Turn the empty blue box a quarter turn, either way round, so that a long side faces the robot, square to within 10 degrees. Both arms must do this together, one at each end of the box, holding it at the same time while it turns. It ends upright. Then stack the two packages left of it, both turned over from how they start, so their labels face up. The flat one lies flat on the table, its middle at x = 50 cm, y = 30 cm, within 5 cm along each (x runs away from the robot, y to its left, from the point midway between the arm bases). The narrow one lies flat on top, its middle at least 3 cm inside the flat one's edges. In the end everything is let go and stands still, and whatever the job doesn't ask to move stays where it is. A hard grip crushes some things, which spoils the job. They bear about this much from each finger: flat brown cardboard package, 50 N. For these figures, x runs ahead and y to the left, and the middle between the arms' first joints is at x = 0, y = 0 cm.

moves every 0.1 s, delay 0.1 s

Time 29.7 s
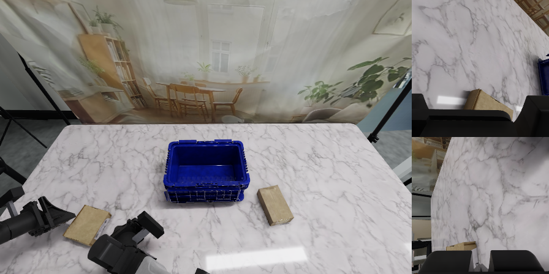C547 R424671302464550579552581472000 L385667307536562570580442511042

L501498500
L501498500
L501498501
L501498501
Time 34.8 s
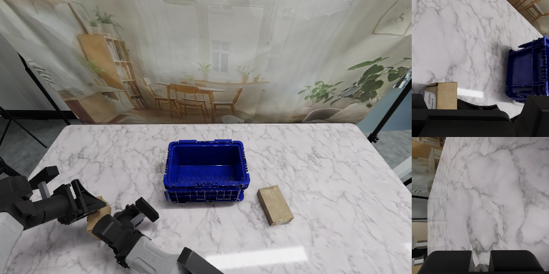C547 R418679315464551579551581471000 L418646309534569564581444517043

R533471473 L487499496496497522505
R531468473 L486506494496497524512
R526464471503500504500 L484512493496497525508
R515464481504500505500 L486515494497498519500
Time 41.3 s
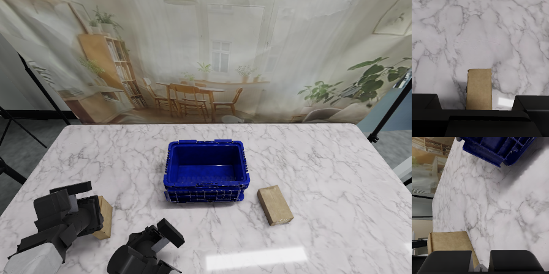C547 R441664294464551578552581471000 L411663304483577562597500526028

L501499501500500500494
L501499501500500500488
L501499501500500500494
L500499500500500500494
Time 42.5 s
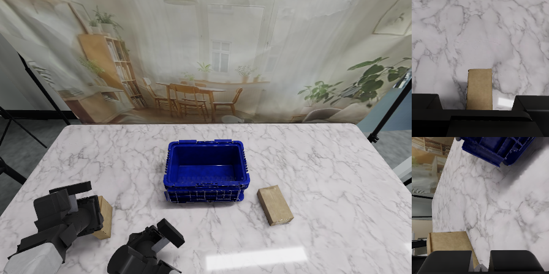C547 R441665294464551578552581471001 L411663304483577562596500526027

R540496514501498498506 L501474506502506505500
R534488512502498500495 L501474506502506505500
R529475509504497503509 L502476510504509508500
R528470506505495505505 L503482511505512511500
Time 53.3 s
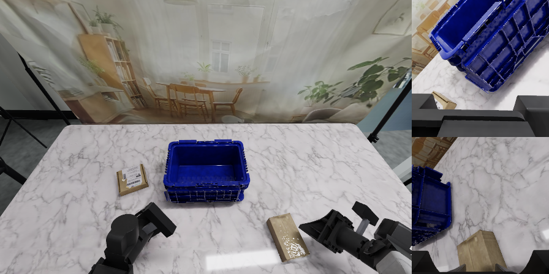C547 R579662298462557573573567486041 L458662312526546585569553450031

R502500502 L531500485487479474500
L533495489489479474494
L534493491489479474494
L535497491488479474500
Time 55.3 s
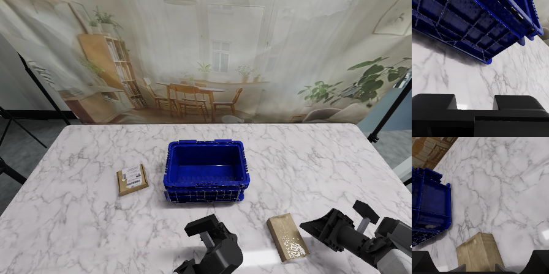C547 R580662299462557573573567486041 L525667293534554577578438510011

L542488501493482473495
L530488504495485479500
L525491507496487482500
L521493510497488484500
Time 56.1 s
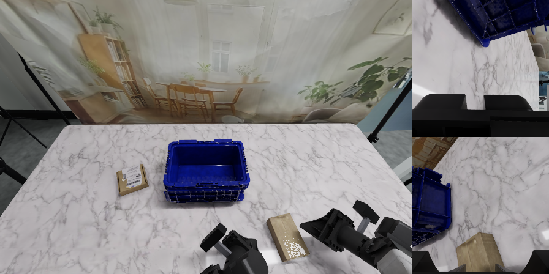C547 R580662299462557573573567486041 L541670292535553577553421530000

L510496511501495494500
L510495511501496494500
L510495512501496494500
L509495512500496495500
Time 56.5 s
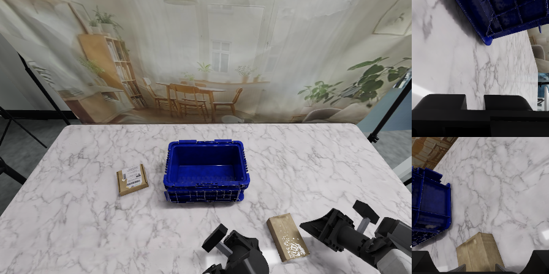C547 R580662299462557573573567486041 L543673293535552578551420531000

L508493511500496495500
L507491509500496495500
L506490508501497496500
L506491508501497496500
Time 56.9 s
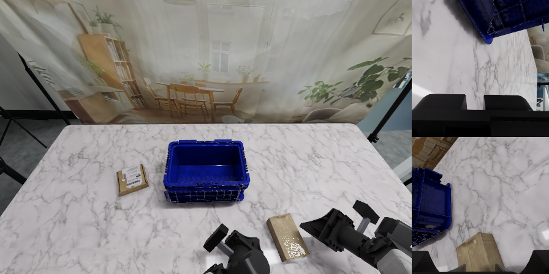C547 R580662299462557573573567486041 L544673293535552578550419531000

L505492508500497497500
L504492508500497497500
L503493507500497498500
L499498505
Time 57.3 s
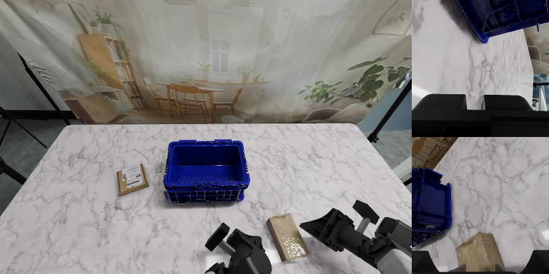C547 R580662299462557573573567486041 L546671294536550578547417531000

L497502503
L496504501
L496504500
L497504500
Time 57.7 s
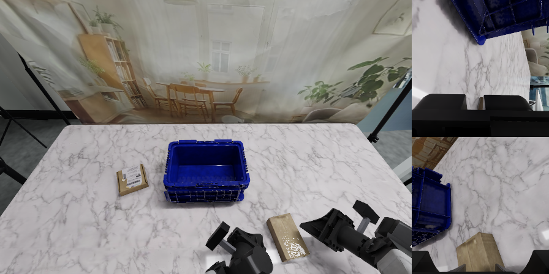C547 R580662299462557573573567486041 L546670295536549579545417532000

L498503500
L499502500
hold
hold
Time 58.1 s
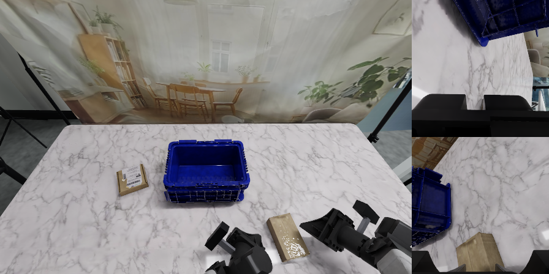C547 R580662299462557573573567487041 L545671296535551579547418532000

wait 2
R501509503 L511503507
R502518507 L522506515
R500527507 L528507517
R495531504 L527508514
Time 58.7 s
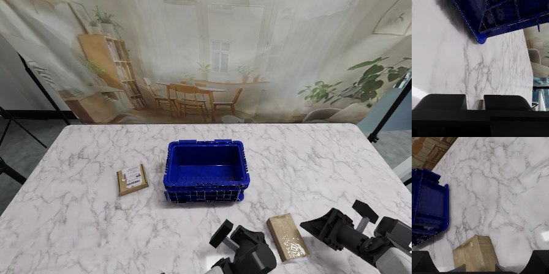C547 R581664301462556573574566487041 L549672299534550579546417532000

R480524497 L517504505
R467517491 L509502500
R464509489 L502501497
R468500490 L501501497
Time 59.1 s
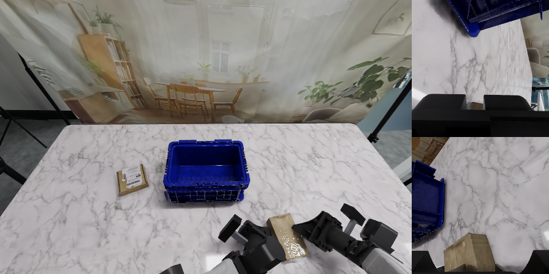C547 R575672300460556572573568488041 L555673302534550580546417532000

R481497492499505498500 L505501501
R486499491498507500500 L509500504
R489501489498508503500 L515500507500503499500
R489502488498508503500 L517499506500503498500
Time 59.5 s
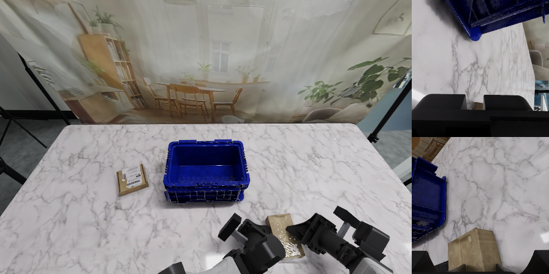C547 R572671299465557575575565486042 L554674304531551580547418534000

R488501489498506504500 L515497502500504498500
R488500490498504503500 L513496498500505499500
R486493491499502503500 L511497494499505499500
R482487490499501502500 L509498493499505499500
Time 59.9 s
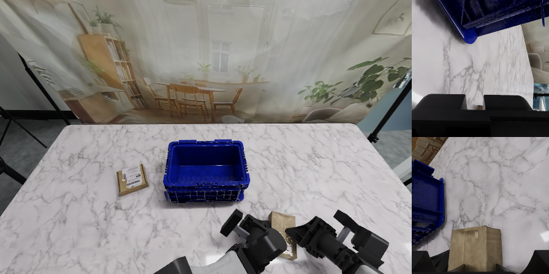C547 R571671298468557576574565482042 L556674308531550581545418534000

R479480491499501503500 L508499493500505499500
R474477491497500505500 L508501492499505500500
R470479491495499508500 L507502492499505500500
R467480493495499509500 L506502492499505499500
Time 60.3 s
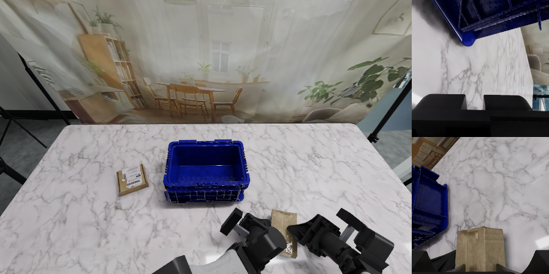C547 R571666298474556578577561482042 L555674309529550581546418534000

R462482492493496511500 L503503493500505498500
R458485489492493512500 L501503494500506498500
R453490491489492514500 L500504492500506497500
R451494494488492514500 L500502491500506495500
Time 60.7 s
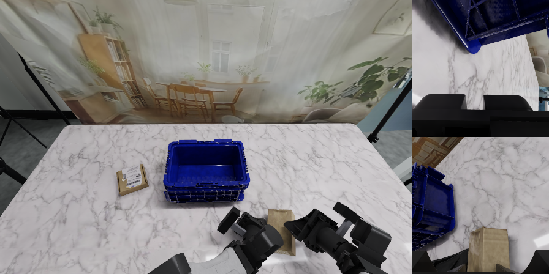C547 R567660300473558577578560483042 L552676310527552581548420535000

R450498495487493513500 L502501491500506494500
R452503492485494512500 L505500490500507494500
R459509490484497510500 L509495490500507493500
R467512490484500508500 L507496491500506494500
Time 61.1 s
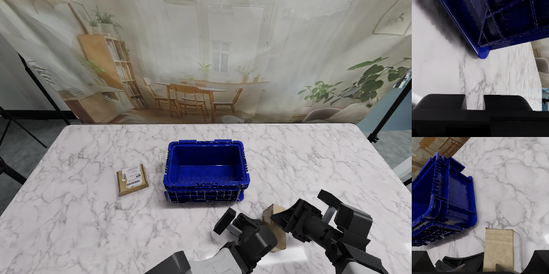C547 R554655303461557572576565490042 L550678310528552581549420535000

R481507490487503505500 L499496495501504496500
R489502489489504503500 L493495497501503497500
R493493489491504502500 L487494499501503497500
R493484490493503501500 L483492500501503498500
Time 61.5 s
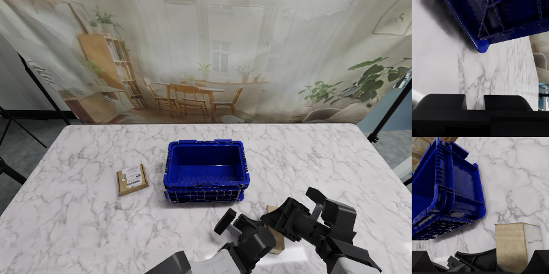C547 R547656302457560567573567486042 L551679309532551580547418534000

R499482491494504493500 L476489492
R507483491495504485500 L470485486
R510489489495505480508 L469482479
R510496486495505477508 L473479478
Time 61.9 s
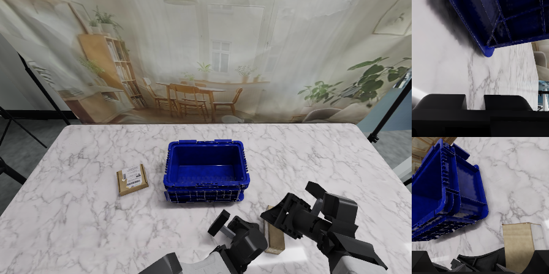C547 R547650303461564566576563484044 L545678306534552578548419533000

R510504481494505475511 L476476477502500498500
R511508479494506473505 L477476476502500497500
R513508478495506472510 L476477473502499498500
R515508477496506472506 L474480474
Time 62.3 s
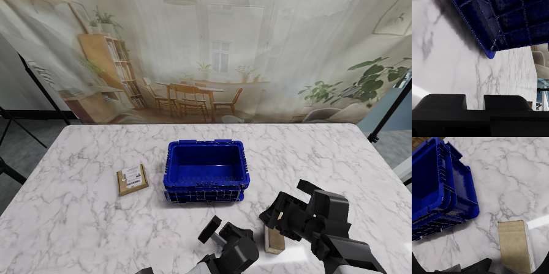C547 R547650301477572565587545481057 L539674299535552578548419532000

R515508480496506479500 L479485483501497499500
R516511479495506481506 L478489486501496499500
R515515478494506482506 L477492487500496500500
R511515476494504482500 L474493484500496500500
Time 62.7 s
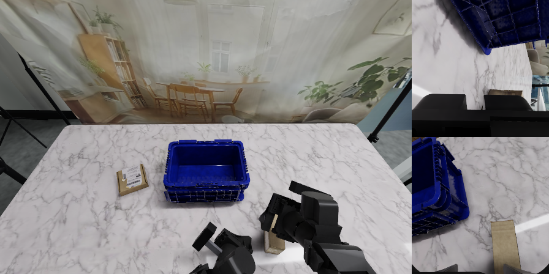C547 R549649299495574567594526479069 L535669292537551578548418531000

R510514477494504485500 L479492488501496500500
R508514478494504487505 L482492491501496499500
R507514479494504488505 L484493492501496500500
R504514479495503489500 L483493491500497500500
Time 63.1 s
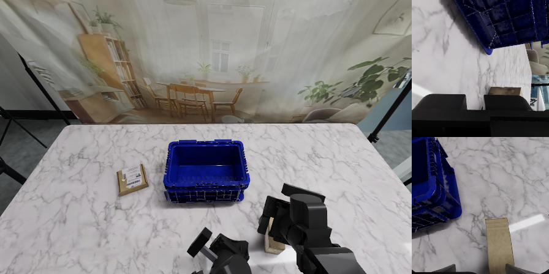C547 R549650297503575566596515478074 L532667289537551578547418531000

R504514479495504489500 L483493491500497500500
R504513479495505490500 L483493492500496500500
R504512480495505491500 L483495492500496500500
R505512481496505492500 L484496492500497501500
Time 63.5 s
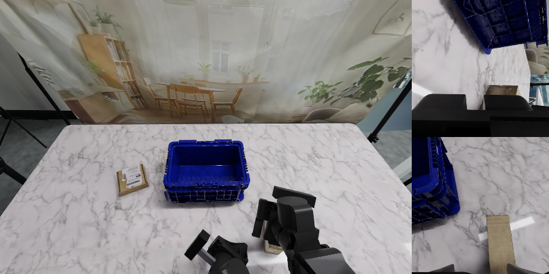C547 R547651296509575566597507479074 L531665287537550578547417531000

R507512482496505493500 L484498494501497501500
R508511482496505495500 L486499496501496501500
R508510483496504496500 L486500498501496501500
R507510484496504497500 L487500498500497500500
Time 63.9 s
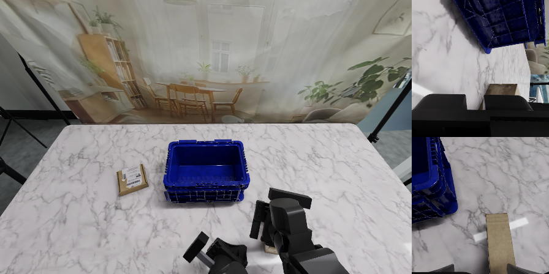C547 R547652295513575565597504477074 L531664286537551578547418531000

R506510484496503497500 L487499499500497500500
R505508486496502498500 L488499499500497500500
R504505491497501499500 L490499500501497500500
R502502496 L494499501
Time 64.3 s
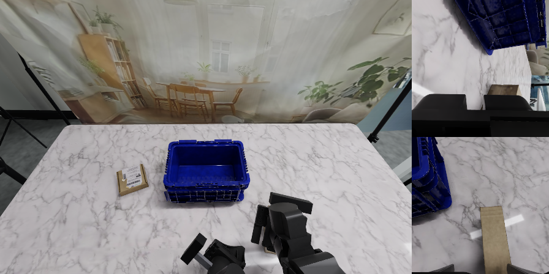C547 R549654292516576563597501475074 L529664285536551578547418532000

L496500501
hold
hold
hold
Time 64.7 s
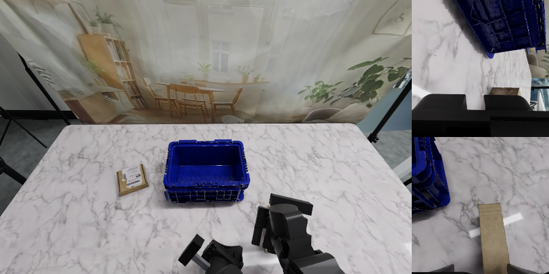C547 R549654291516577562597500475074 L527665285534550579547418532000

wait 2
R508507501501497500500
R516514501501495500500
R514513502501494500500
R507511507503492500500
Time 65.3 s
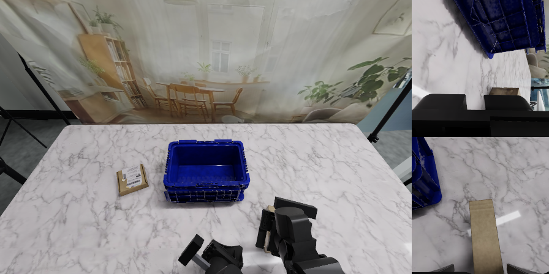C547 R555659288519579558596498471074 L527665285534550579547418532000

R501508512505490501500
R501509513505491501500
R501504512505493500500
R498502513505493500500
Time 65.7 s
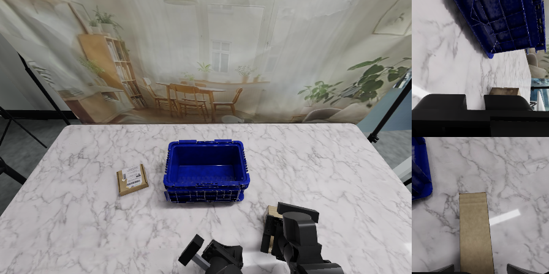C547 R557663288516579559597499476074 L527665285534550579547418532000

R496503513505494501500
R497505511504495501500
R497507510503496501500
R497507510503496500500
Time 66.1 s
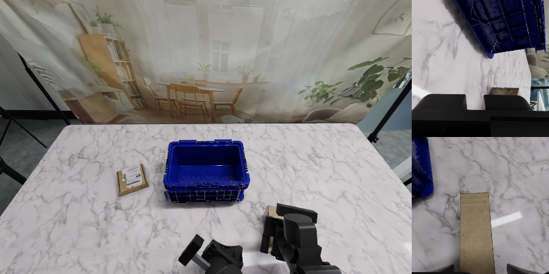C547 R556665289514578561598499478074 L527665285534550579547418532000

R497507510503497500500
R497506509503497500500
R498504509502497500492
R498502509502497500492
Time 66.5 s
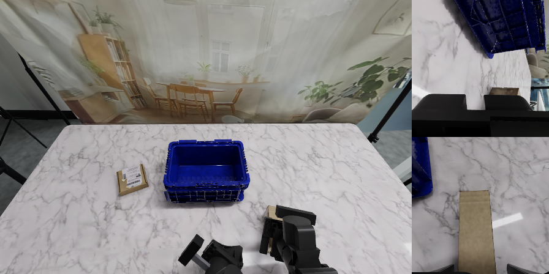C547 R556667289514577562598500478071 L527665285534550579547418532000

R498500509502497500484
R498501508501497500484
R498501507501497500484
R498501506501497500484
